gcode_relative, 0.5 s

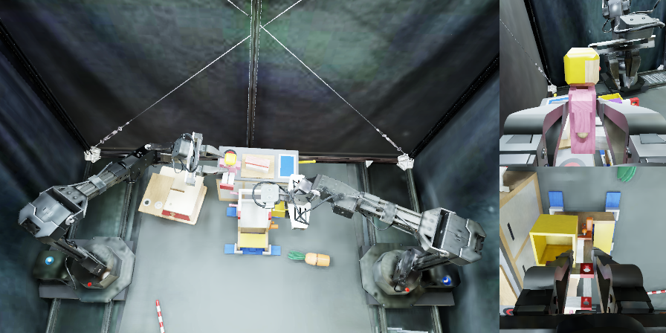R 143 -112 221, 3 26 -97, -100 1 -3, 19. L 255 69 301, -10 -99 -6, -98 11 -15, 26. Camera -214 14 1245, 44 -1 -90, 2 -100 2

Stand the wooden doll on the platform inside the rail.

T1 G91 G1 X-36.2 Y10.4 Z7.4 A1.3 B-7.6 C9.0 S56.3
T2 G91 G1 X-44.1 Y-11.5 Z13.8 A4.5 B-9.1 C-6.8 S0.0
